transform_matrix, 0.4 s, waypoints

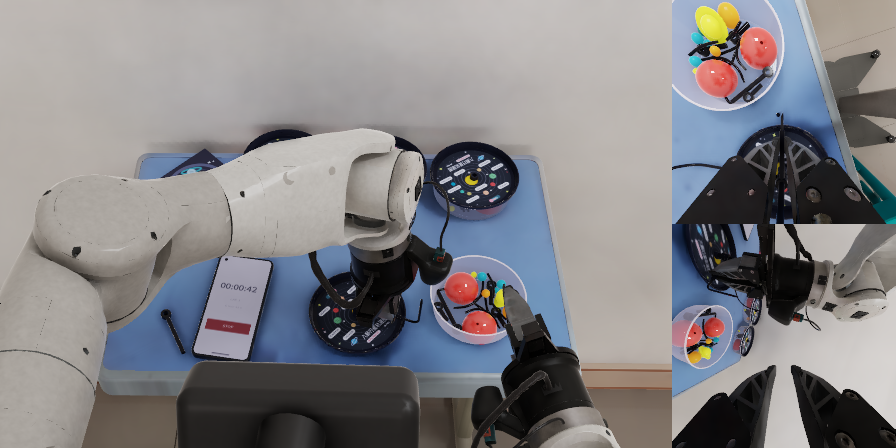R 396 -198 173, 96 26 -6, -1 25 97, 20. L 463 -65 29, -4 -13 -99, -96 28 0, 4. Camera -142 -31 976, 62 3 -79, 5 -100 0
right matrix: -0.262 -0.010 0.965 0.396 0.933 0.254 0.256 -0.198 -0.247 0.967 -0.057 0.173; gripper: 0.020
left matrix: -0.274 -0.961 -0.037 0.463 -0.953 0.277 -0.127 -0.065 0.132 0.000 -0.991 0.029; gripper: 0.004

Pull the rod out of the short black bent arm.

right matrix: -0.262 -0.011 0.965 0.420 0.933 0.252 0.256 -0.128 -0.246 0.968 -0.056 0.153
left matrix: -0.164 -0.978 -0.130 0.469 -0.942 0.194 -0.275 -0.064 0.294 0.077 -0.953 0.124; gripper: 0.000
